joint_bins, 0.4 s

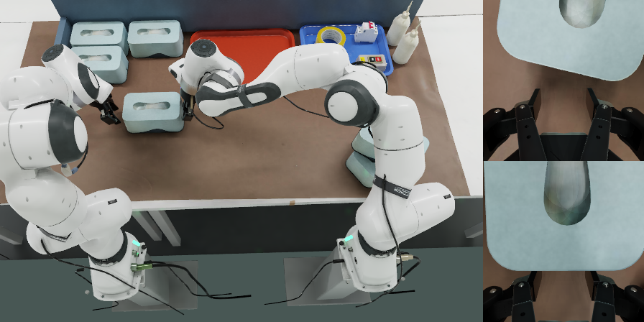R joints 16 45 42 -90 -28 137 -25, 450 192 36, 1 28 -96, 100 1 2, 52. L joints 18 -7 -15 -147 -24 140 101, 442 437 37, 3 -21 -98, -97 -24 3, 57. Camera -292 11 1175, 43 -1 -90, -2 -100 0

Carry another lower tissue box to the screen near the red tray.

131 129 128 133 129 125 128 152 130 81 112 102 132 115 57 183
